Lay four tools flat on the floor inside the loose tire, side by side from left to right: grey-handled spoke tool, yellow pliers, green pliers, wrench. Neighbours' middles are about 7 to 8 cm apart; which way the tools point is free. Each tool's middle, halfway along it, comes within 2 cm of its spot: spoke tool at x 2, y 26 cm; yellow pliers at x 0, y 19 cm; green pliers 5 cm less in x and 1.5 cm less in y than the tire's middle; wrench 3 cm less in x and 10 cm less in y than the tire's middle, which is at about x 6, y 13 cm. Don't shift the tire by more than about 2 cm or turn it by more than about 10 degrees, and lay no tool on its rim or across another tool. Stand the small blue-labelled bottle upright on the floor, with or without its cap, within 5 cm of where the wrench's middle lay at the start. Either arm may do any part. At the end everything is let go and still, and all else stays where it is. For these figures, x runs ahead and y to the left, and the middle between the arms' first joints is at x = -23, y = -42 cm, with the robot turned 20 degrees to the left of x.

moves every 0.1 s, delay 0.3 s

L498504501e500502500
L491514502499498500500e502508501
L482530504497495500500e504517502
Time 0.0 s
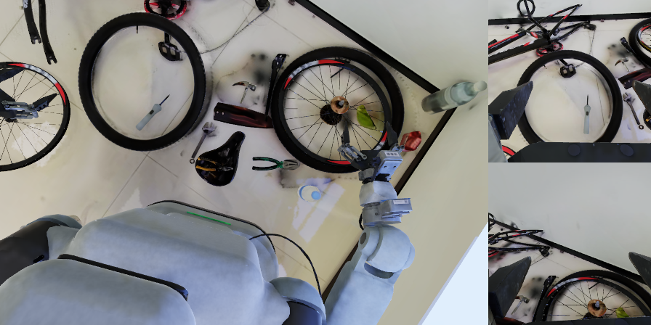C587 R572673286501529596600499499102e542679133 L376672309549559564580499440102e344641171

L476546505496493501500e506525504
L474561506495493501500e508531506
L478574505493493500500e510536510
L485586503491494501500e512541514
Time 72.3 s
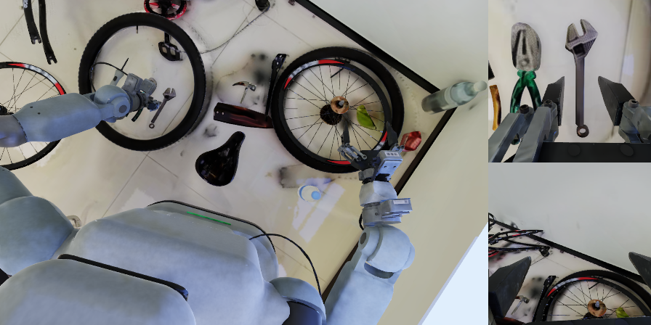C587 R572673286501529596600499499102e542679133 L411781326515595526587500451037e346649264

L501483501
L502483501e496487501
L503489501e499491503
L502496500
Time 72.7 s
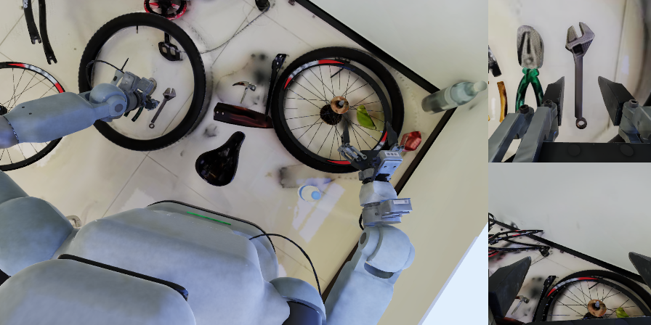C587 R572673286501529596600499499102e542679133 L411776325515595526587500451037e344646264

hold
hold
hold
R502510495499501500500e495498496
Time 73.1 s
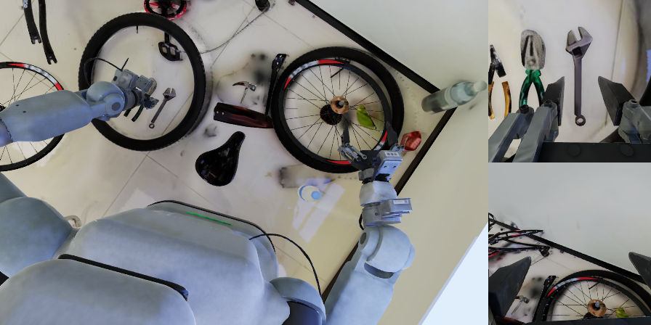C587 R572673286501529596600499499102e541679132 L411773326515595526587499451037e344643264

R508538482495502500500e481493485
R511577460488503501500e464484473
R509608435482504501500e450473464
R497624410478503502500e441462461
R482624391475501502500e439454464
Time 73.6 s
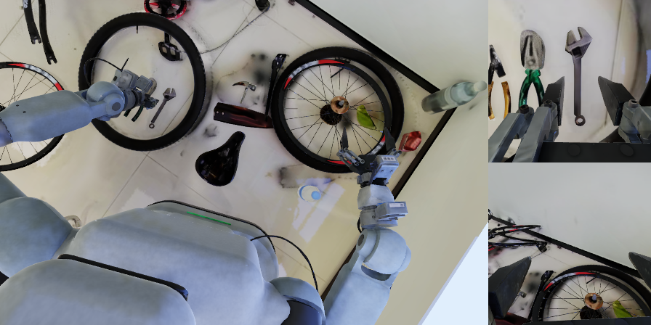C587 R575686279504535594600497497102e533675127 L411773326515595526587499451037e344643264

R485574429484500502500e465470480
R478559430486498503500e470471485
R471556424485496502500e468469487
R475552427485499503500e472471489
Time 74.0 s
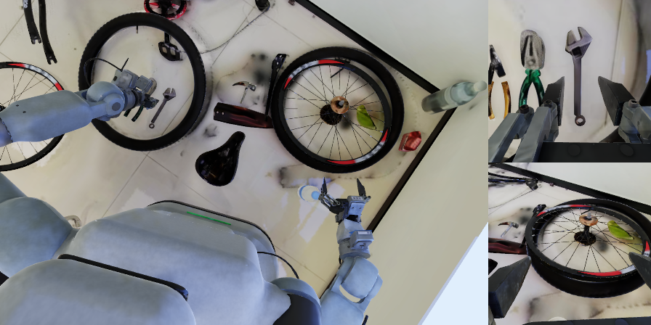C587 R571729244505560580600497496102e514662115 L411773326515595526587499451037e344643264

R488520470494500502500e489487496
R496504493
hold
hold
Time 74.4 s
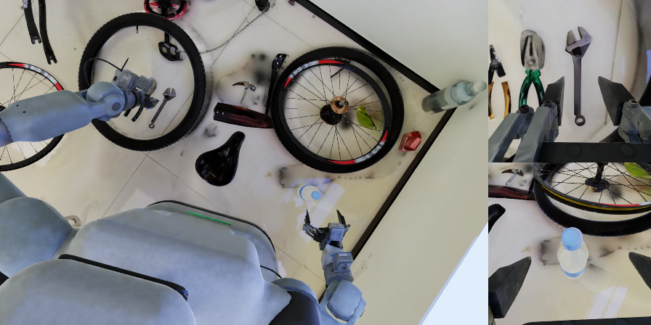C587 R563744222501571570600499500102e505653111 L411773326515595526587499451037e344643264

hold
R498512501
R498523502
R499531504e525504499
R500532506e532503499
R497533506
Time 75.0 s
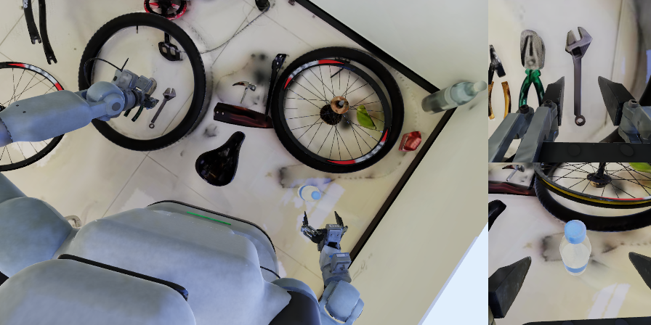C587 R562748222501572570600499500102e507654111 L411773326515595526587499451037e344643264

R498532509
R500529514e523516508
R500529515e526515508
R499528516
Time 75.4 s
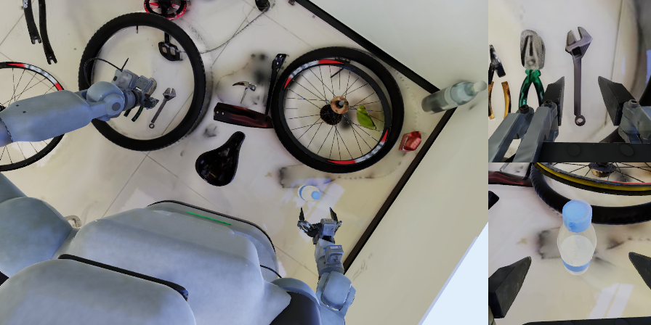C587 R562760225501572570600499500102e515658112 L411773326515595526587499451037e344643264

R499526517
R501519515
R501514512e515510508
R502508506500500500460e513503503
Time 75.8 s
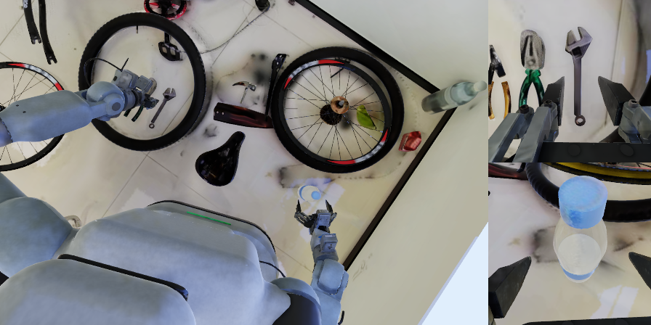C587 R562772232501571570600499500102e522665116 L411773326515595526587499451037e344643264

R501503502500499500460
R501501501500500500460
R500500502500500500460
R500500501501500500460
